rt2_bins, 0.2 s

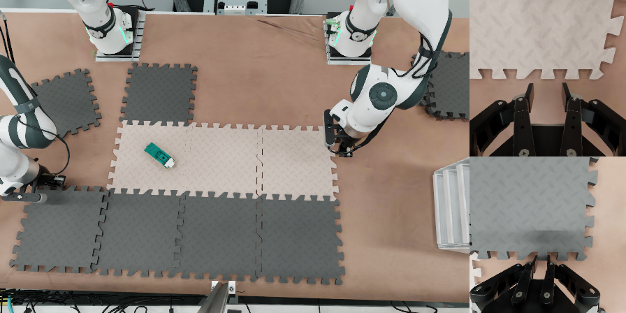R 645 -619 28, 0 0 -100, -2 -100 0, 26. L 500 407 74, 1 2 -100, -100 1 -1, 42. Camera 872 45 1041, -32 -2 -95, -2 100 -1

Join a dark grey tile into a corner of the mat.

0 128 128 128 127 128 128 137 128 128 128 128 128 128 132
